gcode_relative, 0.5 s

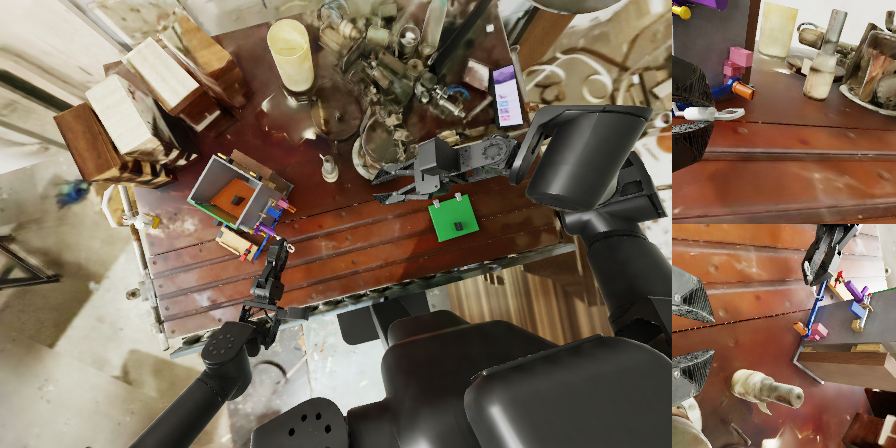R 351 24 156, 9 68 -72, 98 -20 -6, 27. L 280 311 41, 82 -38 -44, -49 -6 -87, 12. Camera 288 136 700, 1 1 -100, -25 -97 -1

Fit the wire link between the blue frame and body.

T1 G91 G1 X0.0 Y0.0 Z0.0 A0.0 B0.0 C0.0 S27.3
T2 G91 G1 X2.3 Y3.4 Z7.5 A-5.9 B6.5 C-1.3 S0.0
